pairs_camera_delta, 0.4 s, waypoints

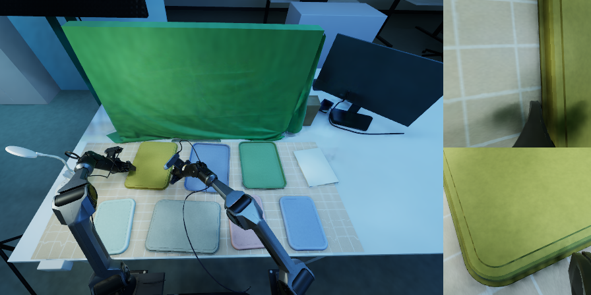R -249 127 961, -67 16 72, 47 -66 58, 0. L -478 111 971, 31 27 91, 95 -14 -28, 54. Camera 870, 2 -63 -78

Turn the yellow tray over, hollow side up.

R: position x=+1 y=+19 z=+18 rotation rx=-1.6 ry=+1.5 rz=-0.6 | L: position x=-2 y=+12 z=+11 rotation rx=-1.7 ry=-0.1 rz=-0.1
